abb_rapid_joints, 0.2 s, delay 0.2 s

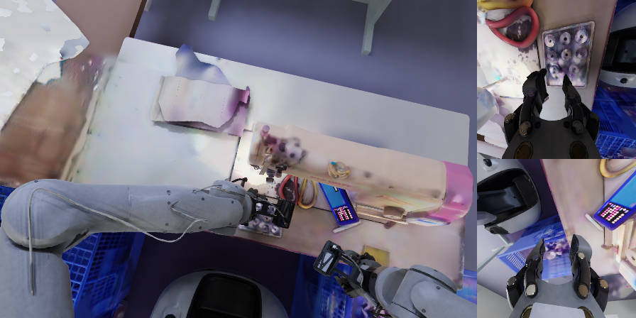R joints -125 32 112 -133 -5 -6 45, 279 -218 132, 7 20 -98, 94 -35 -1, 49. L joints 1 -62 22 -97 31 -12 -40, 384 20 45, 16 -34 -93, -98 4 -18, 28. Camera 297 90 916, 24 1 -97, 22 -97 5
T_ROB_R: MoveAbsJ [-125.1,32.1,111.7,-132.5,-5.1,-6.0,45.3], vmax, fine, tool0;
T_ROB_R: g_MoveTo 48.9;
T_ROB_L: MoveAbsJ [0.8,-62.0,22.2,-97.5,31.4,-11.5,-40.2], vmax, fine, tool0;
T_ROB_L: g_MoveTo 27.8;

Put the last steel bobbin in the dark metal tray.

T_ROB_R: g_MoveTo 50.3;
T_ROB_L: MoveAbsJ [0.2,-44.1,20.8,-103.3,31.8,-25.1,-38.4], vmax, fine, tool0;
T_ROB_L: g_MoveTo 39.1;
